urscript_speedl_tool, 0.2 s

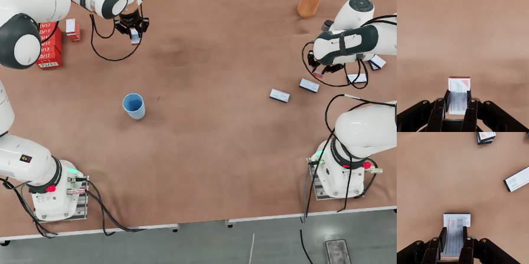R 460 1076 642, 0 100 -2, 92 -1 -40, 32. L -271 1071 811, -2 100 1, 100 2 10, 32. Camera 1184, -1 94 34, 100 1 0

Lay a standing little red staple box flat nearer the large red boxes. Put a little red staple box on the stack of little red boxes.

speedl(in_tool([-0.060, -0.120, 0.001, 0.00, 0.00, -0.20]), a=5) # right
rq_move(254) # right
speedl(in_tool([0.050, -0.102, -0.001, 0.00, 0.02, 0.00]), a=5) # left
rq_move(254) # left
